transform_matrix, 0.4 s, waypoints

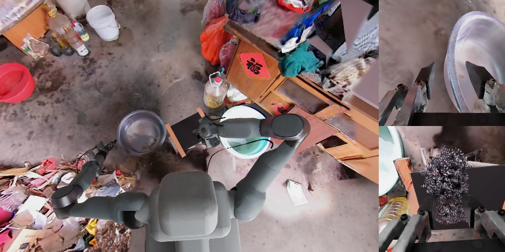R 374 -101 400, 15 6 -99, -41 91 0, 34. L 444 542 152, 74 -19 -65, 20 -86 47, 45. Camera 58 -11 1569, 31 -1 -95, -6 -100 -1
right matrix: -0.900 -0.410 0.148 0.374 -0.405 0.912 0.062 -0.101 -0.160 -0.005 -0.987 0.400; gripper: 0.034
left matrix: 0.648 0.196 0.736 0.444 0.472 -0.862 -0.187 0.542 0.598 0.468 -0.651 0.152; gripper: 0.045

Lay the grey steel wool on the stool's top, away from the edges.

right matrix: -0.905 -0.392 0.167 0.422 -0.386 0.920 0.069 -0.050 -0.181 -0.002 -0.983 0.394; gripper: 0.000
left matrix: 0.648 0.195 0.736 0.444 0.472 -0.861 -0.188 0.542 0.598 0.469 -0.650 0.152; gripper: 0.044
